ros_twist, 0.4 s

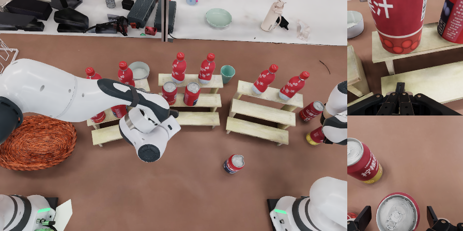R 339 -737 91, -12 -42 -90, -96 26 0, 88. L 409 6 75, 70 -14 -70, -20 -98 0, 0. Camera -4 12 938, 44 -5 -90, 0 -100 5

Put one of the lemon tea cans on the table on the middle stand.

right_twist: {linear: {x: 0.000, y: 0.001, z: -0.003}, angular: {x: 0.00, y: 0.00, z: -0.03}}
right_gripper: {position: 0.048}
left_twist: {linear: {x: 0.000, y: 0.000, z: 0.000}, angular: {x: 0.00, y: 0.00, z: 0.00}}
left_gripper: {position: 0.000}
